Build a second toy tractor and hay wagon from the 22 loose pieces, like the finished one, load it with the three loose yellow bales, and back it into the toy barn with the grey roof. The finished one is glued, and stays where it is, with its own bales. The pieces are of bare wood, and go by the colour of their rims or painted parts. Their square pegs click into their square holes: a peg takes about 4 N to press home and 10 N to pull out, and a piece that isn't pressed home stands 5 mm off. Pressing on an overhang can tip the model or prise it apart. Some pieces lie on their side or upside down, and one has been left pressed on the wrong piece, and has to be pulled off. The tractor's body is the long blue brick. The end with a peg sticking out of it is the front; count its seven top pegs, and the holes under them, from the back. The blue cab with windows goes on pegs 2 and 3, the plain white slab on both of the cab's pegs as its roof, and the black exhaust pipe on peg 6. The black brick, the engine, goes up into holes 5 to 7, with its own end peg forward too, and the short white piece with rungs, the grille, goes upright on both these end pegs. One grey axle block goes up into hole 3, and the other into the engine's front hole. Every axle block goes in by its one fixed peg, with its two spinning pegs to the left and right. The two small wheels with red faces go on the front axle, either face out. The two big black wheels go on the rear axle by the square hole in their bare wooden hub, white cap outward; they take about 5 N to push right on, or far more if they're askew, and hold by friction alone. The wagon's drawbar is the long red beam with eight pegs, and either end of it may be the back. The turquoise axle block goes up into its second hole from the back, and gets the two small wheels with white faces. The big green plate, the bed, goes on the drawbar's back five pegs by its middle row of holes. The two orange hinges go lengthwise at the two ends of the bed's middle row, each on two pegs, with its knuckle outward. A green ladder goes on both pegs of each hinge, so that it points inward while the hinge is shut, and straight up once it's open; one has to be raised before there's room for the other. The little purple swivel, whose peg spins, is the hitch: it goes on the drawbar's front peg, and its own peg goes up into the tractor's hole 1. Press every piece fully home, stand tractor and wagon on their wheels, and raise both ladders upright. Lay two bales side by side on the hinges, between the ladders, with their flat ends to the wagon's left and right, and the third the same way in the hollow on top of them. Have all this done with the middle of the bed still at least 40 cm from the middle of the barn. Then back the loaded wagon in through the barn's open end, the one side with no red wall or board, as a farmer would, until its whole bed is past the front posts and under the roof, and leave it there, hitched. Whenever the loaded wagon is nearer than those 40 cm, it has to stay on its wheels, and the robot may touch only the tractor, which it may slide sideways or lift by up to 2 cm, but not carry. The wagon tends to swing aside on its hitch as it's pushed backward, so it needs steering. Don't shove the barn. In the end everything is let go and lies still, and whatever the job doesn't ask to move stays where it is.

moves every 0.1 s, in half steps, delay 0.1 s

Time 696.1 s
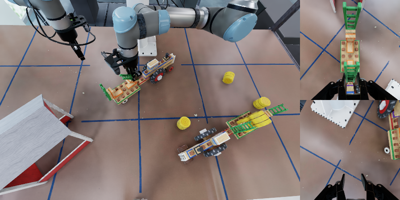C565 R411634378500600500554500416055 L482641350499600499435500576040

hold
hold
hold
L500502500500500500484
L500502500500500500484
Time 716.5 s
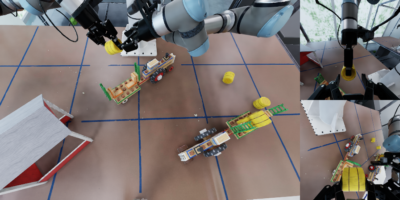C565 R465605362554583486578444471061 L475594363423560524526496596074

R496586379539566565490 L671566504505468459500
R496588372542574573490 L690580507506460451500
R495590373541574571490 L698588509505454442500
R496592375539570568490 L705592511507448436500
R498592404531554552490 L707594512508446431500
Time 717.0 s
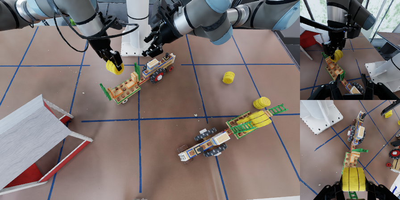C565 R465617346524597490577475442061 L496602363432572515511490599074

R499592432520538535490 L709596515509444428500
R500568460513522520490 L709594515507444426500
R500546478506512510490 L712594516507442426500
R500526488503506505490 L709592515507446429500
R501512494 L708592517507448434500
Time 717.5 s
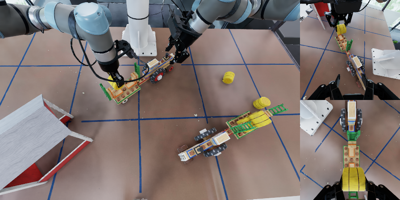C565 R464631334501600500564499423061 L530618364464593501474489596074

R502504496 L695586515507454441500
L681580515505460449500
L653568513506470461500
L632558513504476469500
L592540510503484479500
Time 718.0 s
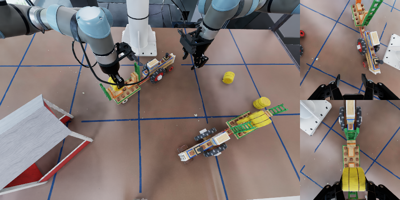C565 R464632333500600500563500423061 L559631366493600499451497587074

L558526505501490487500
L531516504501496494500
L515508502
L508506502
L503504501
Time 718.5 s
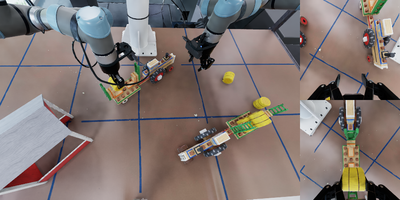C565 R464632333500600500563500423061 L568634367500600500446500584074

hold
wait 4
R497524502500498500490
R495548503501496502490
R495570503
R496588505
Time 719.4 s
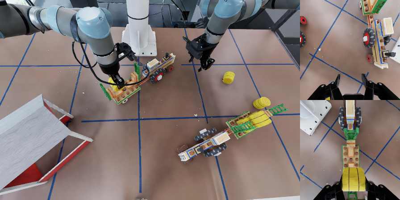C565 R464633333500600500564500423061 L568635367499600500446500584074

R498584504
R498578504
R498556504
R498538504
R498524504500500500523
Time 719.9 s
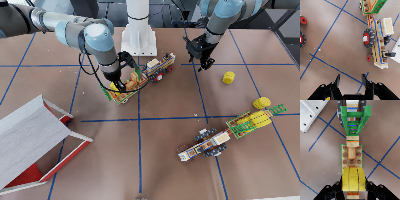C565 R464644334500600500565500424061 L568635367499600500446500584074

R499514503500500500523
R498510501500500500523
R498506501500500500523
R498504501500500500513
hold
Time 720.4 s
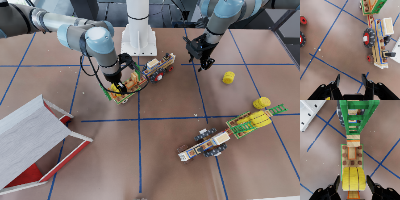C565 R464646334500600500565500424084 L568635367500600500446500584074

hold
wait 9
R502462499 L533508503500508500510
R500426500 L564516507500518500510
R493372500500512500500 L615528512500538500510
R484330501500524500500 L653538516500556500510
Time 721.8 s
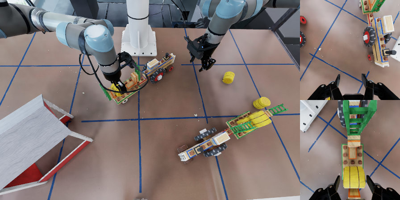C565 R463643334500600500565500424084 L571636367499600500449500586078

R438328507500552500500 L684546520500576500500
R393336514500576500500 L702550523499592498500
R342378520500602500500 L713552525499604498500
R305418525500620500500 L718552524499610498500
R285472528500630500500 L720552525500608500500
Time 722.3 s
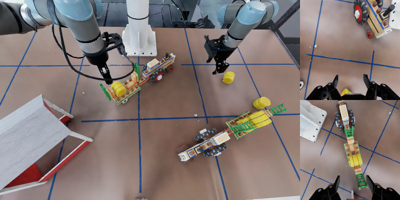C565 R452620335500600500540500408084 L597642369500600500486500599084

R279512530500634500500 L720552525500606500500
R301556527500624500500 L706552525500592500500
R325588524500612500500 L692552525500578500500
R367602519500588500500 L651562520500556500500
R400608514500568500500 L612572516502538499500
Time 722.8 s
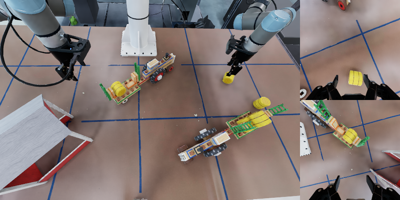C565 R422622339500600500477500403084 L628650372499600499537501593084

R434584509500544500500 L571558511502522499500
R459560507501526502500 L542542506502512499500
R479536504501514502500 L522526505500506500500
R488520503501506502500 L512514504
R494512502 L507508503
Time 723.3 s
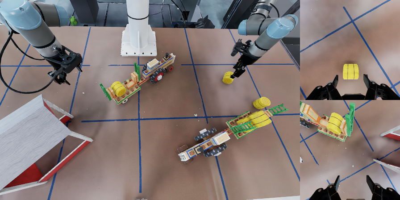C565 R413633340500600500455500411084 L639657374499600500548500588084

R497508502 L504504502
R498506501 L502504503
L501502502
hold
hold
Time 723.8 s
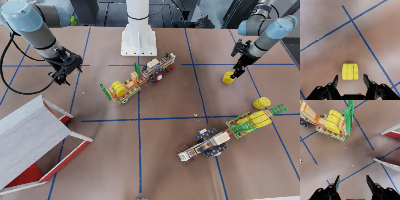C565 R412635341500600501454500411084 L640658374499600500549501587084

hold
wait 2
L499528498502500499487
L500558496502502499487
L498574494502502499487
L497580495
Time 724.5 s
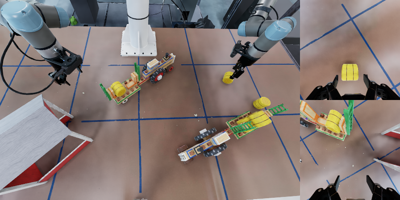C565 R412635341500600501454500411084 L640660374500600500549500587084

L498566497500502500492
L496550498500500500495
L497532499500500500495
L497518499500500500495
L499510498500500500486
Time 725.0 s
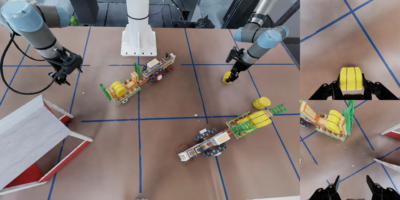C565 R412635341500600501454500411084 L640670374500600501549499587066

L499504498500500500487
L499502498500500500487
L496502498500500500487
L499498498500500500492
L499498498500500500492
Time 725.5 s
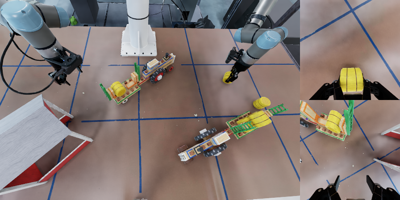C565 R412634341500600501454500411084 L640671374500600501549499587061

L499498498500500500492
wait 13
L496464500
L493430500
L482380497500494500490
L472342497500488500490
L455314493500480500490
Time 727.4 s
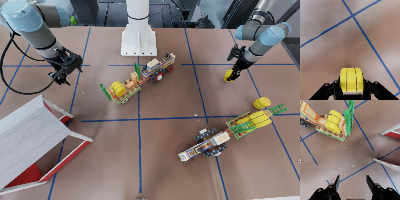C565 R412634341500600501454500411084 L639663373500600501549500587061

L441298493499476498490
L423296490499470498490
L406298487499468498490
L383310485500464500490
L364322480500462500490
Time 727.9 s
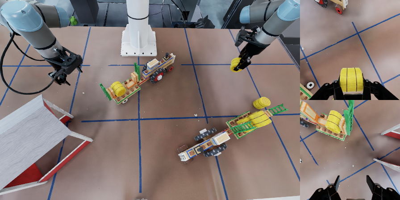C565 R412634341500600501454500411084 L629634371501600500537500593061

L343342477500460500490
L326360474500458500490
L312384471500456500490
L300404469502454499490
L291424467502454499490
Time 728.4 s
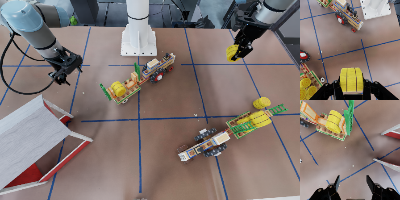C565 R412634341500600501454500411084 L605611367500600500517500598061

L284438467502452499490
L280454465500452500490
L276464465499452498490
L276476465499450498490
L273484465501450497490
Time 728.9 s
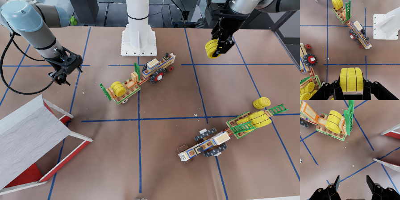C565 R412634341500600501454500411084 L572602361500600500493500600061

L273492465502452499490
L270498464502452499490
L270506464502454499490
L272514463500454500490
L272522463500456500490
